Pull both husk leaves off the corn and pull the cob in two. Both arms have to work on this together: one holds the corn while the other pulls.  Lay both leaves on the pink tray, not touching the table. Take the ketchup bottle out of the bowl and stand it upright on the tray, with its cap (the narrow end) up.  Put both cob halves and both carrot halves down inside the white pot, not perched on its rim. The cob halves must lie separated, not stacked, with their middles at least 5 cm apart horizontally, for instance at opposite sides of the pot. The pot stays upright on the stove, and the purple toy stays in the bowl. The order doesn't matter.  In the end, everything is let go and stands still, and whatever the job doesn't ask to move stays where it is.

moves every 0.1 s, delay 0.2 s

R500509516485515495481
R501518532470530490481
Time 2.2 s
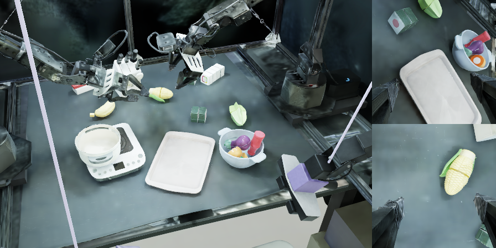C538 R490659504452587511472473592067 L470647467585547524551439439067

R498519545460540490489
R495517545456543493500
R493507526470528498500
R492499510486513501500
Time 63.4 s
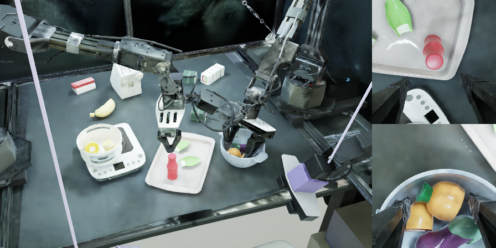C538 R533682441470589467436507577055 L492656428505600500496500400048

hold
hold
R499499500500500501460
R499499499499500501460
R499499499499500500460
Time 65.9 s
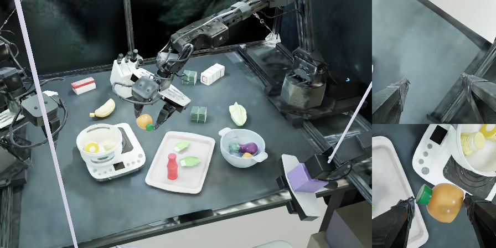C538 R468653442459591490418468548047 L427634392522596483441500419048

R454485502505495508490 L501510501502500503500
R479487503501499504490 L500507501
R493486501 L500504501
R497487500
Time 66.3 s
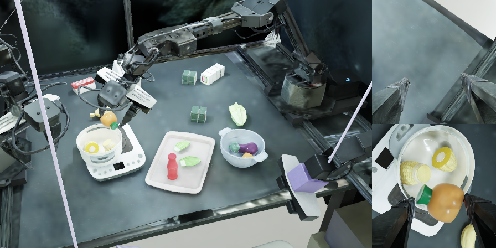C538 R450652443453588494417459538047 L427636392520597485440500420048

R498488501
R498488501
R498489500
R498491501
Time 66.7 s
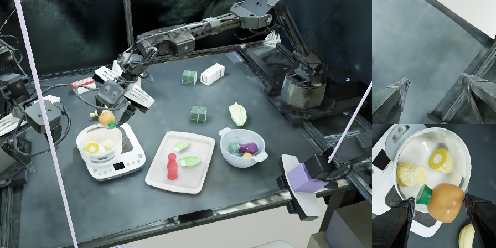C538 R450651443453588493417459538047 L427637392519597485441500420048

R499493501
R500493501
R500493501
R500494501
R500497500
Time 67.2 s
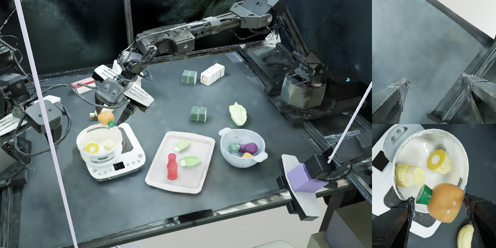C538 R450650443453588493417459538047 L427637392519597485440499420048

hold
hold
hold
hold
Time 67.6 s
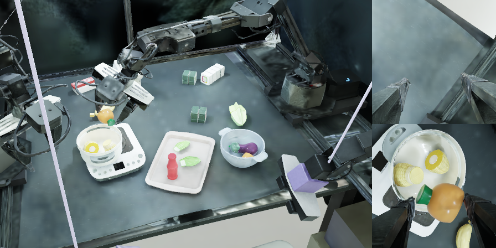C538 R450649443452588493418458538047 L427637392519597485441499420048

hold
R495505495488498495490
R489510492475496489490
R482513492466495487490
R480521493464496485490
R483529489466496487490
R487536485468496489490
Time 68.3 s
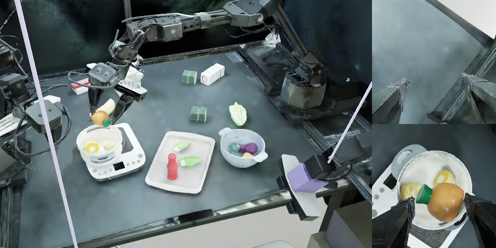C538 R446649440462586464412479542047 L427637392519597485441499420048

R492540485480498493490
R495541488490500496490
R499536489497500497490
R503535491499499496490
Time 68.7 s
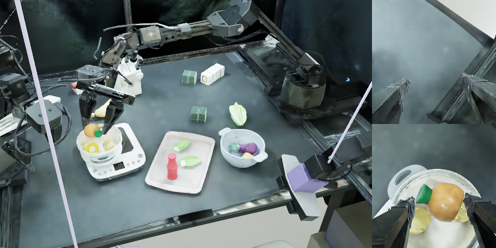C538 R440658436471572437409499541047 L427637392519597485441499420048

R505528492500499496490
R505522492500499497490
R506517493500499497490
R507518492500499497490
